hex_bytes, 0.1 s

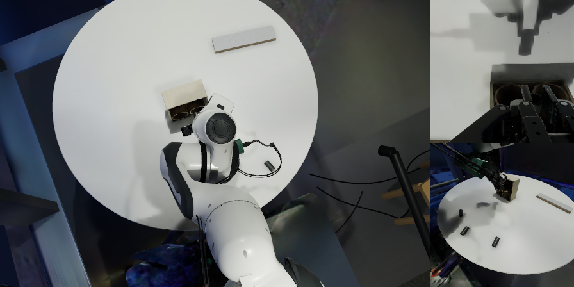R -46 1111 352, -18 93 32, -94 -6 -34, 18. Camera 1212, 0 97 25, 100 0 0

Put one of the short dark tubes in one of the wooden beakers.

81D7F28828067FD809FF6
